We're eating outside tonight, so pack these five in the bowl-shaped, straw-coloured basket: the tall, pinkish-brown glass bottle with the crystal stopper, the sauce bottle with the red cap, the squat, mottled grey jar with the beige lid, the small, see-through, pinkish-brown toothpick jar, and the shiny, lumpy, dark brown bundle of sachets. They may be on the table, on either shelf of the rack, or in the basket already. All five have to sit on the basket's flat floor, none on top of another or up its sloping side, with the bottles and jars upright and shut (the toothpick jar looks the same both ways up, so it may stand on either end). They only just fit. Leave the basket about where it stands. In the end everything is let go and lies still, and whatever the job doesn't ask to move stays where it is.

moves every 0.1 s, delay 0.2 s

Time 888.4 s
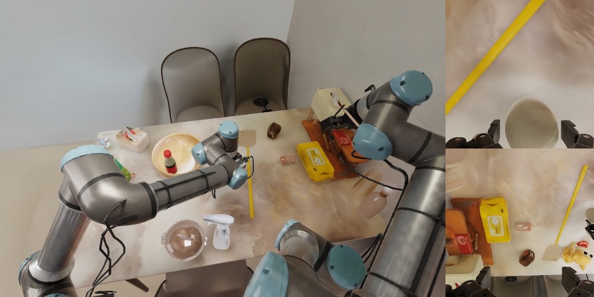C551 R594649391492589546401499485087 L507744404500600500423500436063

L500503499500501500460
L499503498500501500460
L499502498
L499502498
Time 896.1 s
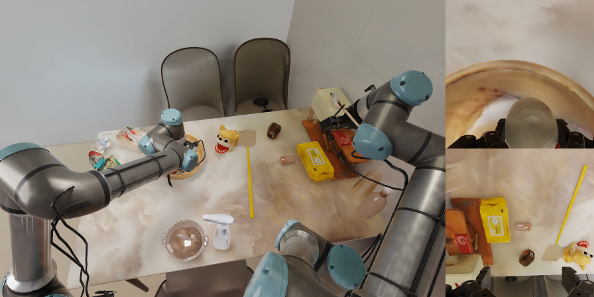C551 R594649391492589546401499485087 L454739415500600500442500418063

L500507499499500500511
L500505499499500500511
L500504499500500501511
L499503500500500501511
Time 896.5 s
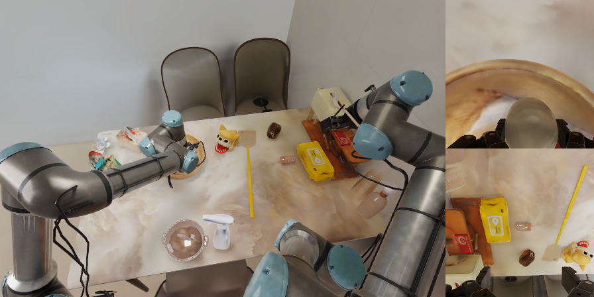C551 R594649391492589546401499485087 L454741415500600500442500418063

L500502500
hold
hold
hold
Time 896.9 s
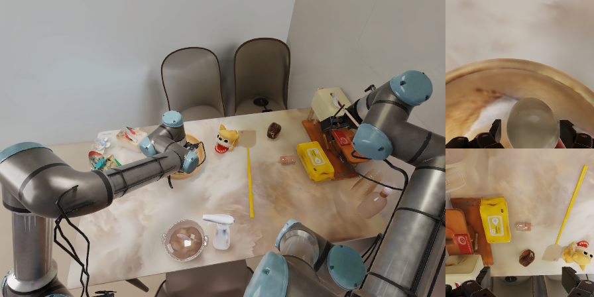C551 R594649391492589546401499485087 L454742415500600500442500418074

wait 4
L500500500
hold
hold
hold
L500492500
L499485500
L492465495503506502500
L485447492507512504500
L472436484511518506500
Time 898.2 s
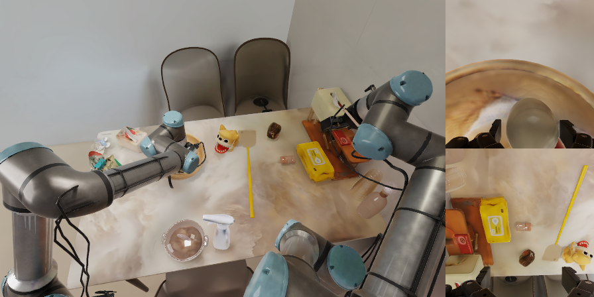C551 R594649391492589546401499485087 L454740414499600500442500418074

L462432477514522508500
L452433471516525509500
L445436466516526510500
L456452473513520508500
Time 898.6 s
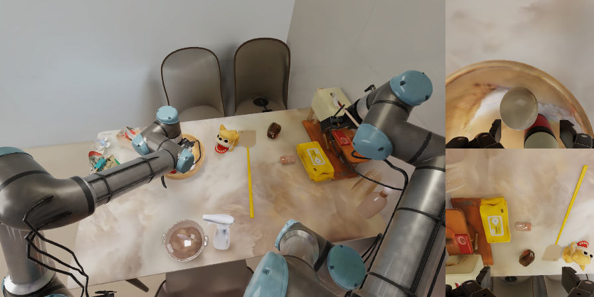C551 R594649391492589546401499485087 L447725411495599510431504428074

L453455471513521508500
L450457469513521508500
L460467475510517506500
L471476482508512504500
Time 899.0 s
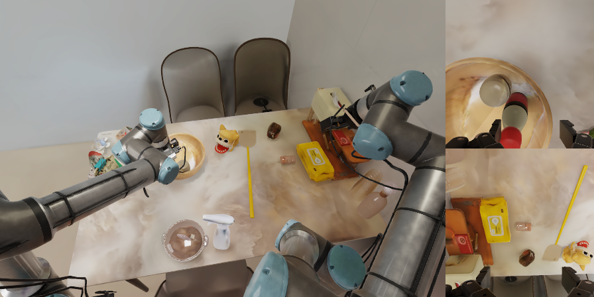C551 R594649391492589546401499485087 L436713403491597522418506443074

L483486489505507503500
L491493495502504502500
L496497498
L498499499
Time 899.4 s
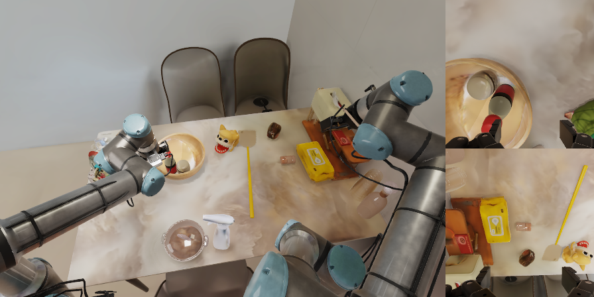C551 R594649391492589546401499485087 L429707399490595529413506451074

hold
hold
hold
hold
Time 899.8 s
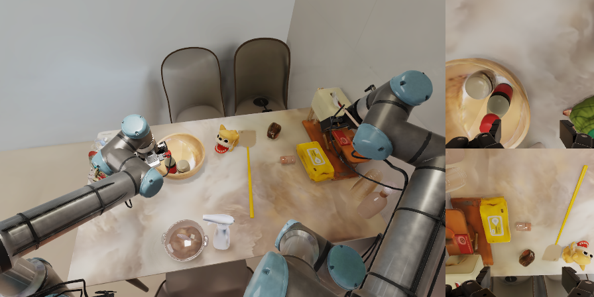C551 R594649391492589546401499485087 L428707399490595529412505453074

hold
L495495500
L481479499501502499500
L458457495503505499500
L432431489504508499500
L406409477506511500500
L419424478505510500500
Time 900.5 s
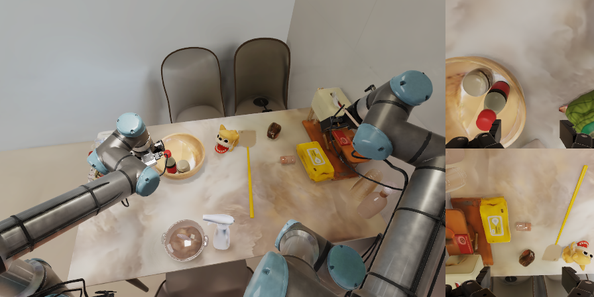C551 R594649391492589546401499485087 L422701398491595531411506455074

L405413465507511501500
L395407449508513503500
L415426455507510503500
L406420439508512504500
